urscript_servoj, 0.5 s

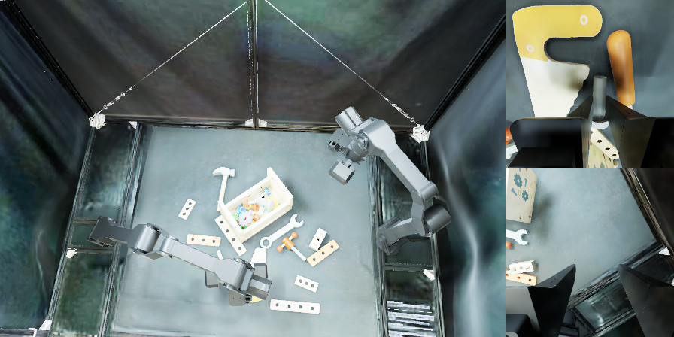R joints -61 82 82 -82 0 -19, 213 -312 192, 12 8 -99, 80 -59 5, 53. L joints -13 138 119 -75 -10 66, -110 23 23, 19 2 -98, -10 100 0, 11. Camera -302 -70 1373, 38 4 -92, 4 -100 -3
servoj([-1.0570, 1.4250, 1.4262, -1.4268, 0.0026, -0.3261]) # right
rq_move(99) # right
servoj([-0.2318, 2.4167, 2.0846, -1.3153, -0.1832, 1.1461]) # left
rq_move(222) # left

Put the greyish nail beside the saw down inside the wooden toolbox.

rq_move(98) # right
servoj([-0.2349, 2.4075, 2.1725, -1.4192, -0.1879, 1.3573]) # left
rq_move(242) # left
